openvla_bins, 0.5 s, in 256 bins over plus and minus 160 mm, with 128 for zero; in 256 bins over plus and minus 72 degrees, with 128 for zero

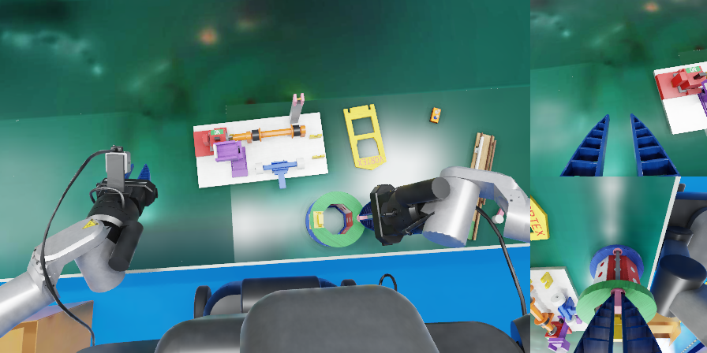R 222 94 928, -26 17 95, 8 98 -15, 8. L -291 -15 933, 2 -55 83, 100 2 -1, 26. Camera 1071, 0 -15 -99

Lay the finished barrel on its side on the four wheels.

129 128 125 127 128 128 71 128 128 128 128 128 128 67
